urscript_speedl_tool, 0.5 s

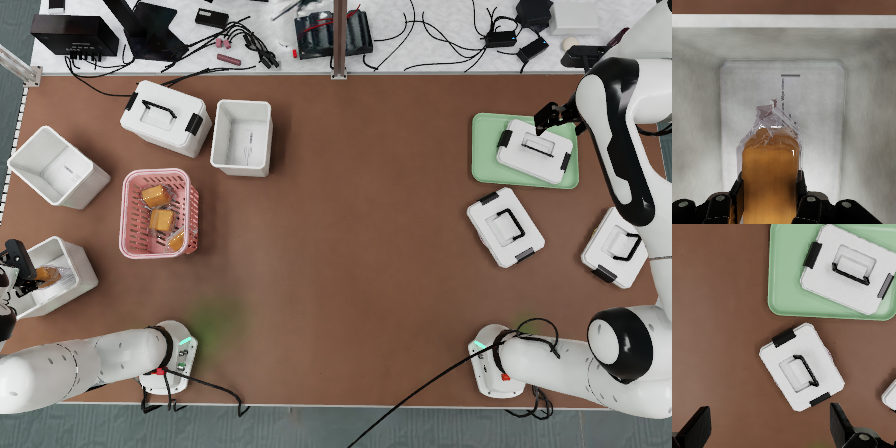R 517 825 381, 1 100 -7, 100 -1 -1, 89. L -925 1188 68, 0 100 -1, 52 0 -85, 39. Camera 1302, 0 98 19, 100 0 0

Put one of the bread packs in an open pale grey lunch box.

speedl(in_tool([0.000, 0.000, 0.000, 0.00, 0.00, 0.00]), a=5) # right
rq_move(0) # right
speedl(in_tool([0.000, 0.000, 0.038, 0.00, 0.00, 0.00]), a=5) # left
rq_move(143) # left
